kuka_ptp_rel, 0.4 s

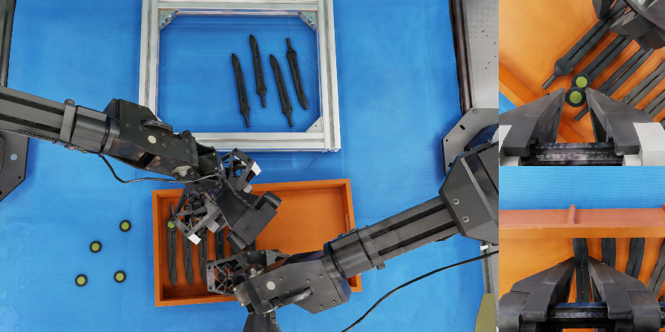R joints 25 35 -8 -6 65 -67, -181 -25 17, 11 0 -99, -7 100 -1, 12. L joints -6 18 18 -24 35 51, -96 13 47, -27 -31 -91, -76 65 0, 20. Camera -162 16 787, 19 -4 -98, 1 -100 4

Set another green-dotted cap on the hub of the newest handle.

R: GRIP(4.5)
L: PTP_REL {A1 0.26, A2 1.11, A3 -1.08, A4 -0.05, A5 -0.07, A6 0.05}
L: GRIP(12.7)
